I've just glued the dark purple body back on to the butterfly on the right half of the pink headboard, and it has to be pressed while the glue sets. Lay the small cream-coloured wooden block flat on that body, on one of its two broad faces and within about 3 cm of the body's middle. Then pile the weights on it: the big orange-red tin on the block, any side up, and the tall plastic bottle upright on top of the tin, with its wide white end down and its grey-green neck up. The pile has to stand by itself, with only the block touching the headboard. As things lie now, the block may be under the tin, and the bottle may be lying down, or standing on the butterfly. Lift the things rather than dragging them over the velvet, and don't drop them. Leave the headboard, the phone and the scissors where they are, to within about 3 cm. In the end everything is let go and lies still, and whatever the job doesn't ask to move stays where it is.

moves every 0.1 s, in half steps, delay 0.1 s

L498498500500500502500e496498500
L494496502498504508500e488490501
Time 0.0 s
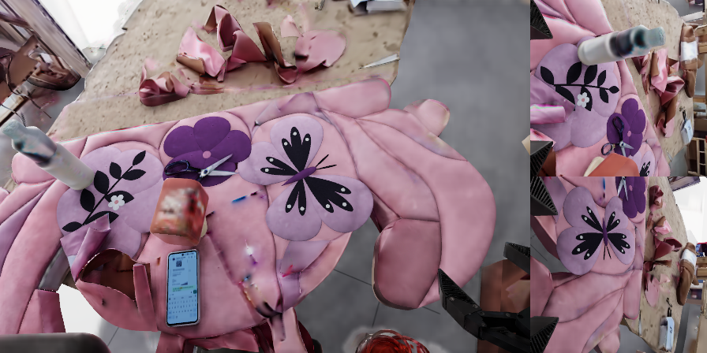C562 R560625280472557577595503532103e541635180 L346627291539560570588498453104e349634190

L488492507499508518500e472480501
L485486511497512526500e460468500
L481482513496514532500e448456505
L481476519494520540500e438444509
L485474525494524546500e433432515
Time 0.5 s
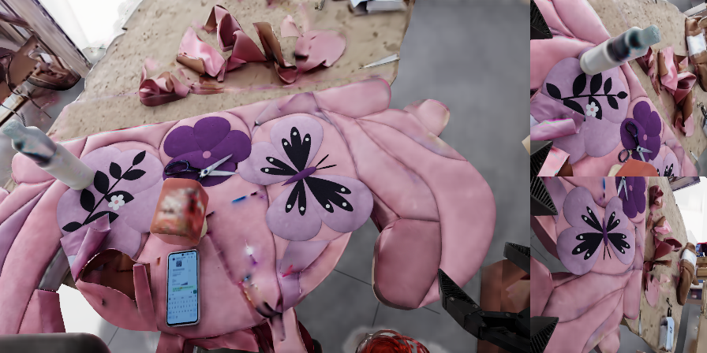C562 R560625280472557577595503532103e541635180 L343623294532568566582515445104e342627191

L492470532494530550500e429422522
L500470538493536554500e428414534
L510470546491540559500e428406548
L529472551491546559500e433400561
L545476556491550559500e442398573
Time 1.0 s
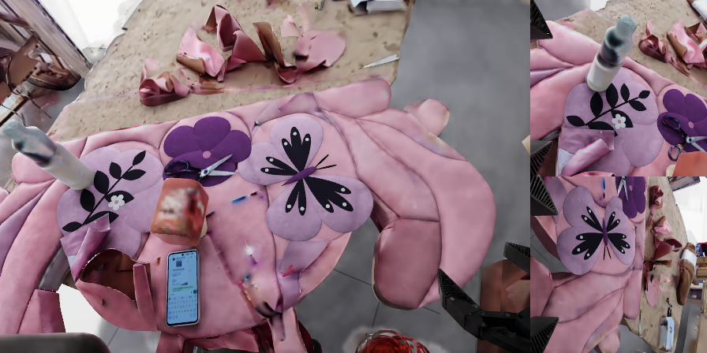C562 R560625280472557577595503532103e541635180 L343615304512583555543545422104e324605202

L559484559491554559500e452398586
L579496560489560559500e465400600
L595506555489564557500e479406611
L611518549489568555500e494416620
L620530540488568551500e508426626
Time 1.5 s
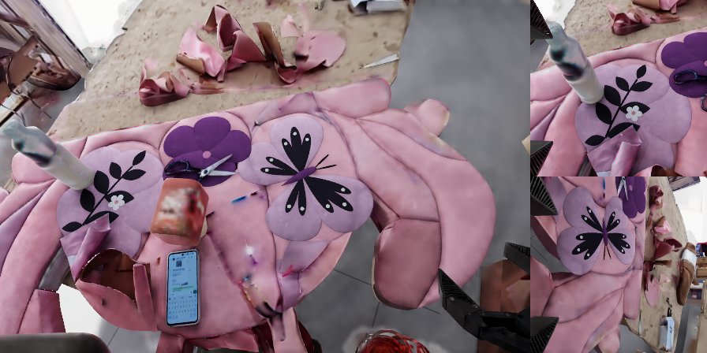C562 R560625280472557577595503532103e541635180 L360612318496588548481546413104e316585222

L632540530488570547500e523438631
L639550517490570543500e537452630
L640556503490570539500e548466626
L640562489490568535500e556478619
L637564477491566530500e564490613
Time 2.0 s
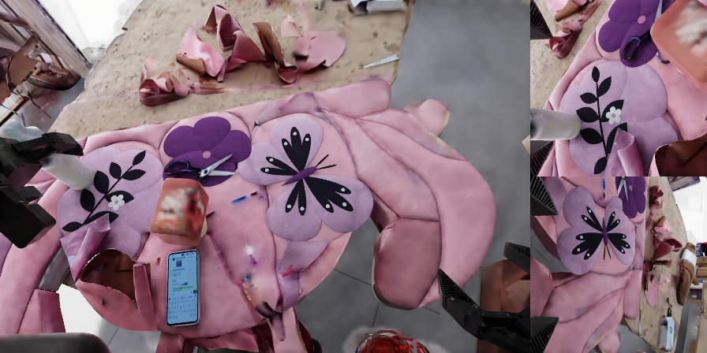C562 R560625280472557577595503532103e541635180 L396624323490588546418519446104e325572255

L630564465491564526500e569500601
L620560458491558520500e568506589
L608552455493552516500e568512575
L596546453495546514500e563514563
L580540456497540510500e557516551
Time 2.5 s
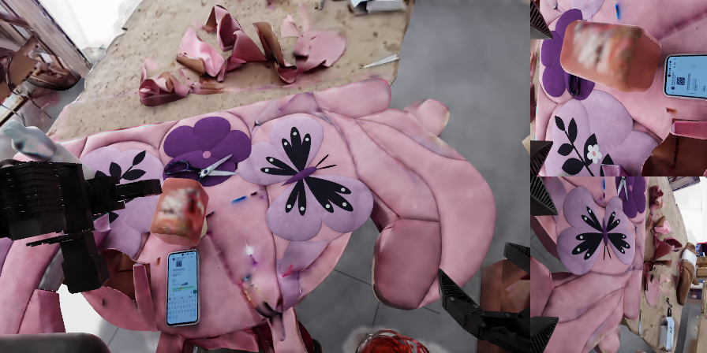C562 R560625280472557577595503532103e541635180 L424637313497589545400500491104e340572275

L564532461496532508500e546514538
L547524470496524506500e535512526
L527514481498514502500e521508515
L510506494e508504506
L504502498
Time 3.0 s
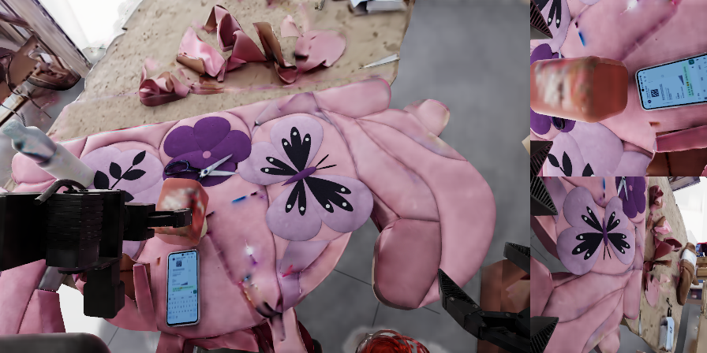C562 R560625280472557577595503532103e541635180 L434641308501590543400497509104e348574282

hold
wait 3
L500508506500502498500e496502498
L499524522500506494500e486508491
L493530526498506494500e481510487
L491518516e488506493
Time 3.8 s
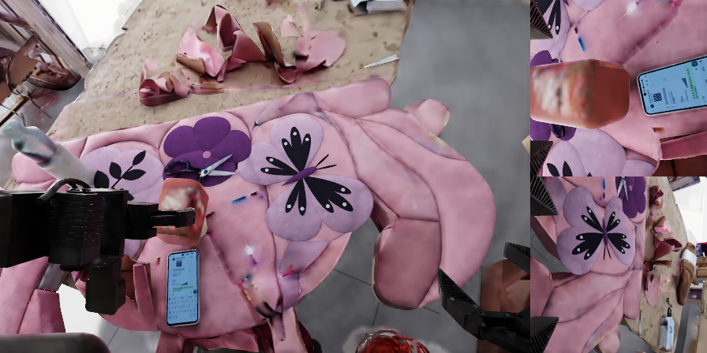C562 R560625280472557577595503532103e541635180 L435645310506590543401500514104e347575281

L494506506
hold
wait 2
L501530518e504514504
L506586544e517540513
L504608542e521548515
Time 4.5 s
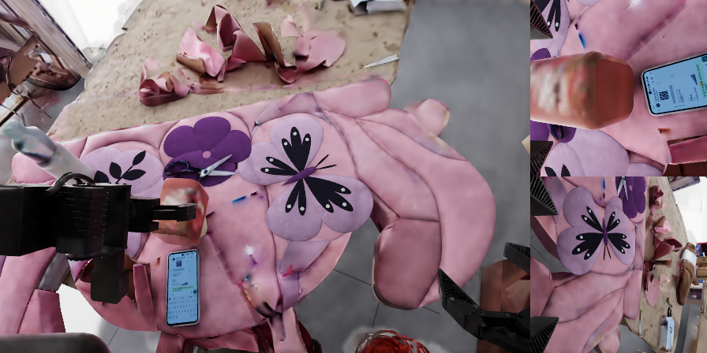C562 R560625280472557577595503532103e541635180 L435649314507590544401501513104e346577281

L499570514e512530509
L498524500
L502502498
hold
hold
L502500500500500500460
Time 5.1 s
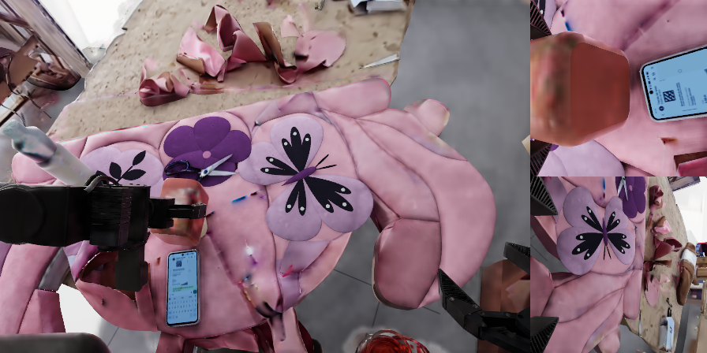C562 R560625280472557577595503532103e541635180 L435661318506590543401500513104e348582282

L502500500500500500460
L500500500500500500460
L500500500500500500460
L500500500500500500460
L500500500500500500460
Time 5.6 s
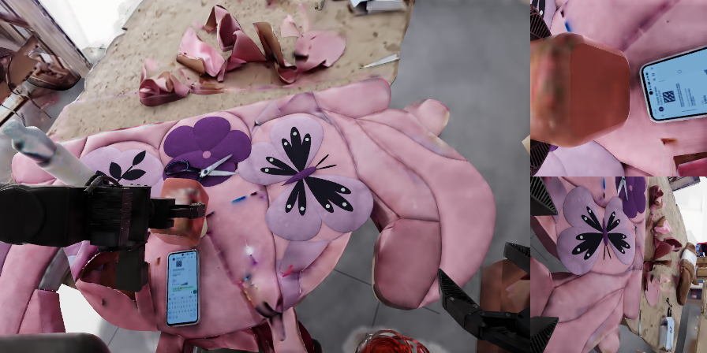C562 R560625280472557577595503532103e541635180 L435661318506590542401500513090e348582282

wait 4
L500482500
L500464500
L480436507
L457418512
L427410518506498498490
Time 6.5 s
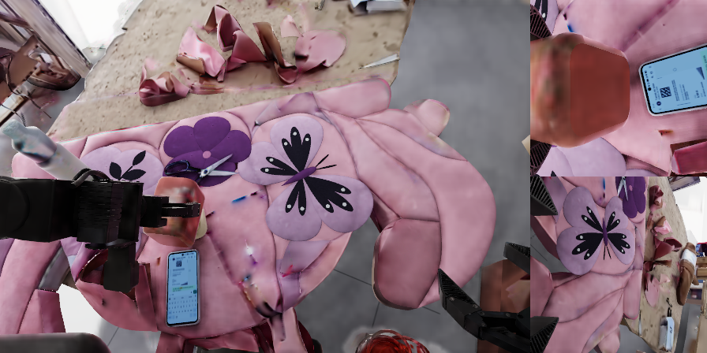C562 R560625280472557577595503532103e541635180 L431652316505591540401500514090e344578278

L413408518506498498490
L405408519506496498490
L405408521506496498490
L405408519
L403408521506496500490
